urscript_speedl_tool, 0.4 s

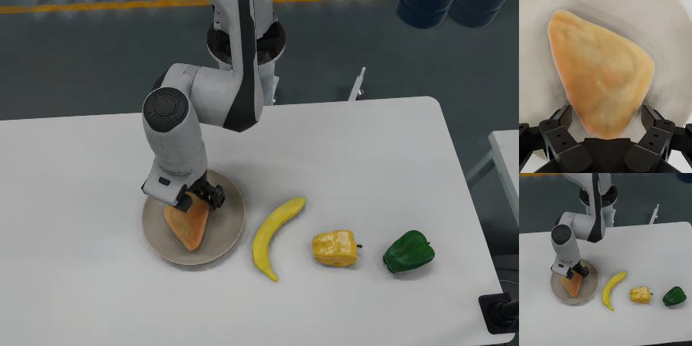R -135 833 377, 1 100 1, -90 0 44, 79. Camera 859, 1 88 47, 100 -1 0

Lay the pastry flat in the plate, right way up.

speedl(in_tool([-0.001, 0.000, -0.001, 0.00, 0.00, 0.00]), a=5)
rq_move(1)
